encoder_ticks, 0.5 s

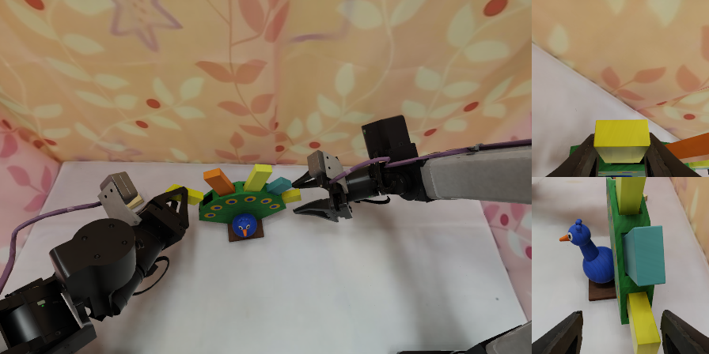R joints 17 105 47 -1 -61 -55, 291 -66 100, -2 91 -41, 100 2 0, 50. L joints -45 58 13 22 -28 -60, 266 154 152, 90 -24 -36, 9 -71 70, 28. Camera 53 3 574, 52 -1 -86, -1 -100 0
2246,3242,2582,2041,1356,1421,50,1532,2712,2190,2297,1728,1361,28

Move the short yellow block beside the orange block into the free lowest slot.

2246,3242,2582,2041,1356,1421,50,1533,2714,2189,2314,1729,1363,0
